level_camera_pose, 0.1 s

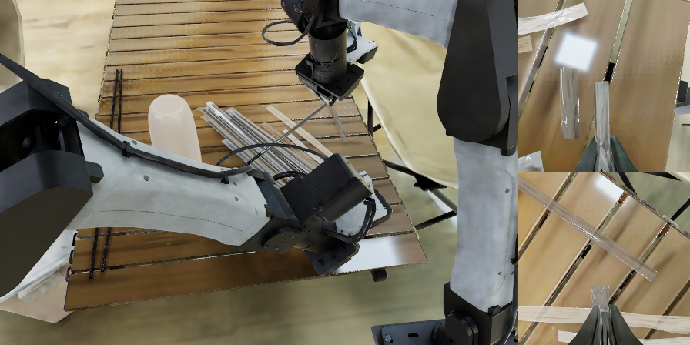R 159 464 533, 25 94 25, 72 0 -70, 7. L 157 527 266, 57 78 26, 42 0 -91, 7. Camera 551, 4 80 60, 100 -5 0
R540616383525594525572500430007 L539632316557578526542500409007

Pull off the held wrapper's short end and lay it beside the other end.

R540616383524594525572500430000 L541634316557578526542500409005
